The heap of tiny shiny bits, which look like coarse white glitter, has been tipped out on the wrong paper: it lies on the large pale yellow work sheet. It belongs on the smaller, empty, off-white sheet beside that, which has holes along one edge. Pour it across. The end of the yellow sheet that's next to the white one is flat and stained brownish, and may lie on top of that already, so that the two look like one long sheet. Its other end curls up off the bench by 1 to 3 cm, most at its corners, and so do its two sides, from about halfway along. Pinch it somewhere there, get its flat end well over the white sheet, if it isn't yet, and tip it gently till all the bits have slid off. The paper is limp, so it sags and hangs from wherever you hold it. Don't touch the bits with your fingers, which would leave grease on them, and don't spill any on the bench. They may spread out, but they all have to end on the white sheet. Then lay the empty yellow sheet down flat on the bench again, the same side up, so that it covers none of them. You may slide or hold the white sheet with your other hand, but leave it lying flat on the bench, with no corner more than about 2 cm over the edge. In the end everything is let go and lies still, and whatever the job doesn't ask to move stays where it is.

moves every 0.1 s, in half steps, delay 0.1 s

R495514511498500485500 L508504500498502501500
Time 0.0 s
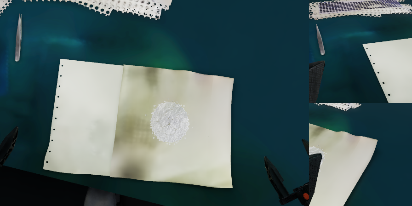C578 R571631255462525589592505538082e558635185 L433634269534530589594495465082e442640199

R488526519497502468500 L515508500
R472552534492498433492 L531516501492504506492
R456570544489494407492 L544524500487506509492
R442576529488484397492 L562532501482510512486
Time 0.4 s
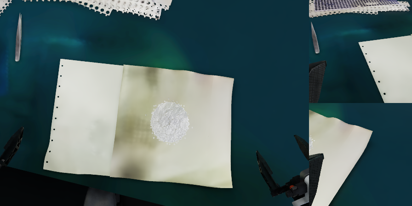C578 R568639260473540587590479538075e556635184 L437636269536534587593496463076e443640198

R430572511488474397500 L570538501480512513490
R425552479494468413494 L577540501479512515486
R422534461500464427500 L577540499479512515491
R423514436509462446494 L577540499479512515487
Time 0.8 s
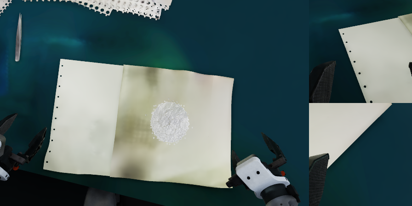C578 R558651256488559580561441553068e550629175 L450642270539547579590498457059e443641198

R421502427514458458500 L577542499479512515490
R422492417521454471494 L577542501479512515486
R424488416527450479500 L575542499479512515491
R431488416532446484494 L576542497477512514487
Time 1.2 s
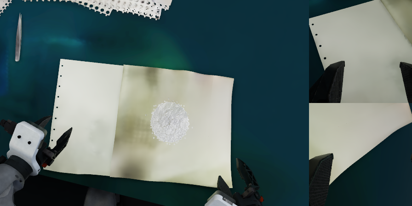C578 R547653241483557581533426559061e542615164 L462649270539559571587501451043e442641203

R436490417533442487500 L583544493476514512491
R446500433531436488494 L588546490474514509486
R454510441529432487500 L582550488474514511490
R468522468528432483500e538556519 L581550486471514513486
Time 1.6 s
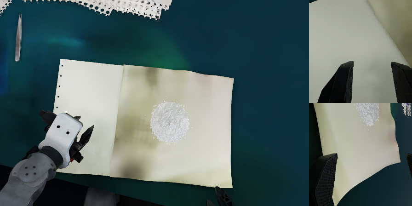C578 R538652231457542580504413548054e542611163 L476656271538570561584502445027e440639214

R478532483524436480500e546562530 L583546486472516511491
R489536503518446480500 L575544484474514509489
R495536511514454481500 L566540488478512510493
R498528514510468486500 L546528490483510508493e509488540
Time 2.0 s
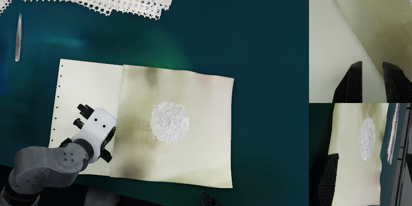C578 R535657231435537567479407531054e550620168 L488663270537580548579500439013e443639225

R499520510507478490500 L535518495488508505500e495482532
R498512501503490497500e519498507 L517508499495504503500
R498504499e512492501 L515502500
L506498502
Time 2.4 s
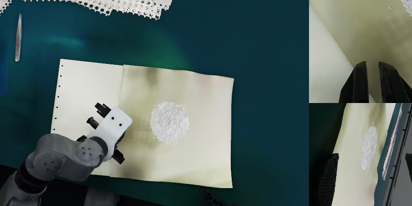C578 R535660233431539561471408526054e554623171 L492666268536583542577499436009e444637229

L503496505
L502494507
L502494507
L503494505
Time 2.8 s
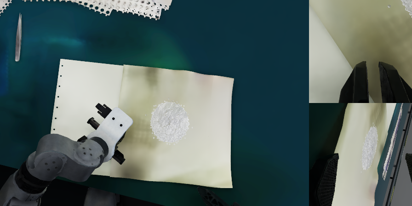C578 R535660233431538561471408526054e555622171 L492665269536583543577499436009e444637229

L503496503
hold
hold
hold
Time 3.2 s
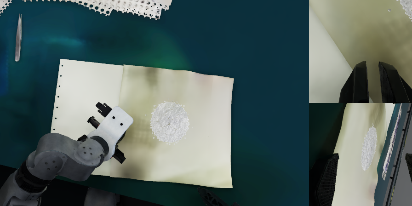C578 R535659233431538562472407526054e555622171 L492665269536583543577499436009e444637229

hold
R500508500500502500500 L499506487
R501516502500506500500 L496512476
R504532507499510498500 L494520455
R504540514499512498500 L493522446e470500446
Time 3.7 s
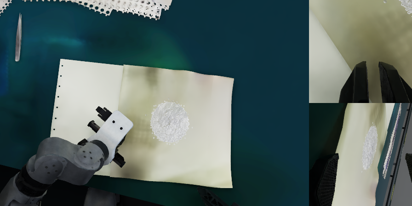C578 R535661233433537564474407526054e554623171 L492667265536583542577499436009e443638226

R501534519499510498500 L493524450e465492448
R496524522498506499500 L497526460
R489514524e504510509 L507522477
R485506525e505510510 L500518492
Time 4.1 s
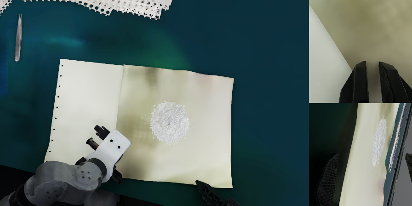C578 R534665237435537567475407528054e552626173 L491671257536583543578499437009e439638219

R476504520 L499514496
R468504516 L499512496
R461504512 L499510496e492494500
R460504509 L497510495e491492502
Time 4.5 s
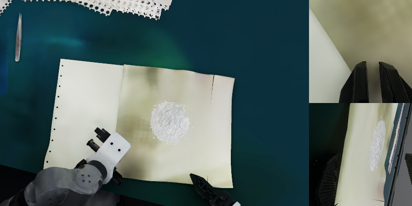C578 R530665240436537567476407528053e551628174 L491671258537581545577501436009e438637217

R467504507 L498510493
R474504505 L498510493
R485504502502498494484 L498510493
R492506500500500494484 L498510493
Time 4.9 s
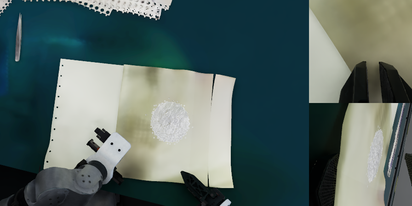C578 R526666241436538567475407529047e548629173 L491671258537581545577501436009e437637218

R496502501502500492475 L498510493
R496500501502500494483 L498510493
R498502501502500492480 L498510493
R498502501502502494488e504492495 L498510493
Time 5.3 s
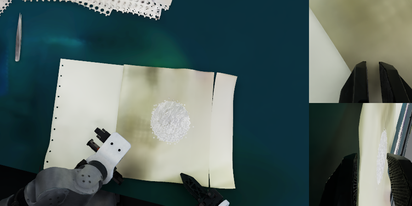C578 R526667240438540568473408529017e547628173 L491671258537581545577501436009e437637218

R496500501502500494490e505492495 L498510493
R495498503503500497495 L498510493
R495496505502500499491 L498486493
R497500503502500499494 L498462493
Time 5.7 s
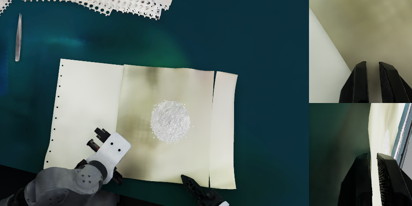C578 R526666240439540569471408528004e547627172 L491671258536582545577500437009e438637219

R497502503 L498468493
R498504501 L500482492
L498498493e492492500
R498504499 L497500495
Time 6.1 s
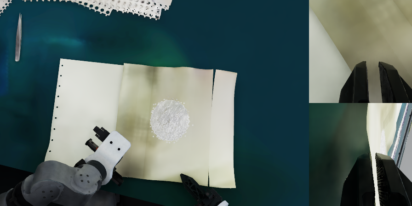C578 R526666241439539569472408527004e547628172 L491667257536583543577499437009e438636221

hold
hold
hold
hold
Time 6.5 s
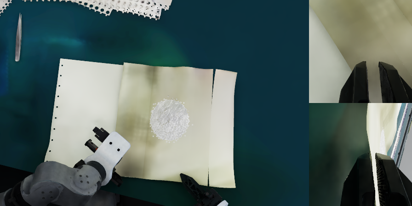C578 R525666241439539569472408527004e547628172 L491667257536583543577500436009e437635221

hold
R501500498 L498490501
R500496500499500502497 L494480500
R499490502502498509497 L486460498499498496509
R501482502502496515497 L479446500500496492509
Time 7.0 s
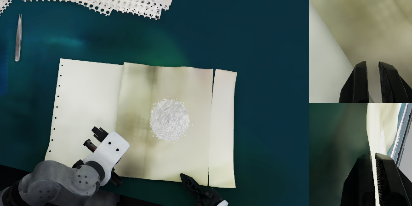C578 R525666241439539569472408527004e548628173 L490664257536583543577500437012e434633221

R502476507503492520497 L466436503505492483516
R503470511504490524497 L457434504507488475511e442436440
R507468527504484522497 L442440506512482466517e455448389
R514468539505480518497 L436442521520478460512
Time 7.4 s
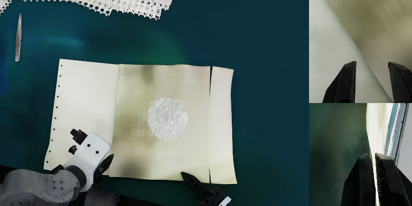C578 R526663243431532565479405525003e554630178 L482656254543579544581489442031e429627211

R518472553502472513497 L429444530527474456518
R522474560501468511497 L415446536530474461513
R523478559499468510497 L407452527526474466518
R519482549497472510497 L407456521523474465512e532486426
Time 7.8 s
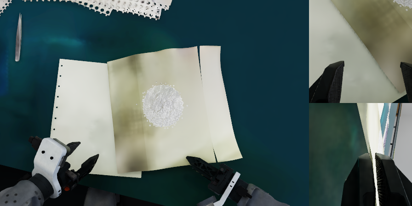C578 R529659253418529549477404518003e566633191 L471648257555558560583470453053e432626190

R515486534497482510497 L410458516519474464518e526486445
R511486526500488508497 L413460513517474461512
R506488514500496506497e520484524 L420464510515476463515
R505490510e519482512 L428472504512478466509
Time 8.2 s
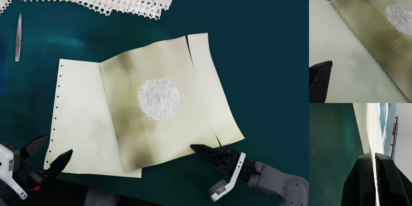C578 R530659257413528540478404518003e571632202 L457642259557538573580455461073e436625182

R504490507 L446480501509484476508
R499482510506502508497 L460484501506488481500
R501482511507500506497 L477490500503494490500
R504484509505500504497 L487494501501496496500
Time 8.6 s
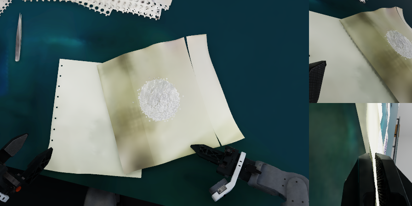C578 R530659257413527540479404519003e573630202 L450639260556528578577447464080e437626181

R504490507 L494496500
R503494505 L494498500
R501494504 L494498498
R501494502 L494498498
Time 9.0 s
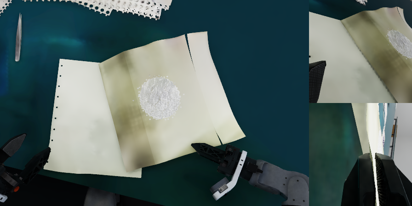C578 R531658258412527540479404518003e573630203 L450639260556528578577447464080e437626181

L494498498
hold
hold
hold
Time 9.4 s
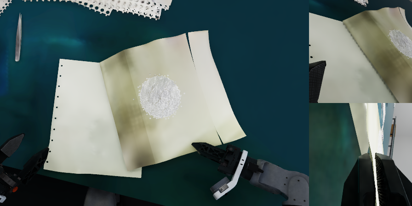C578 R531658258412526541479404518003e573630203 L450639260555528579577447465080e438625181

hold
R498498501501500496497
R496496501
R489488501506500487497
R485482500507500483497
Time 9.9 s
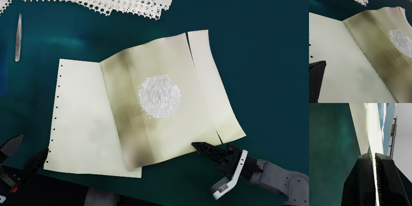C578 R530657258413528541477404517003e574629202 L450639259555528579577447465080e438625181

R481470501509498477497
R479466502510498474497
R477466502510500474497
R475466501511500476497
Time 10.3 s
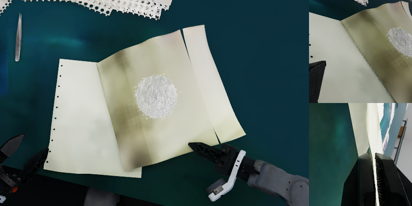C578 R527653258418540541462408512003e575627200 L450639259555528579577447465080e438625181

R479470500510500478497
R482472499509500477497
R484476498506500479497
R482478497506500481497
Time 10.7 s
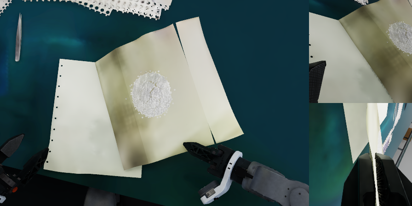C578 R524648258424548543450414508003e576625199 L450639259555528579577447465080e438625181

R485480496506502481497
R485480496506502481497
R487480496505502483497
R488482497507500483497
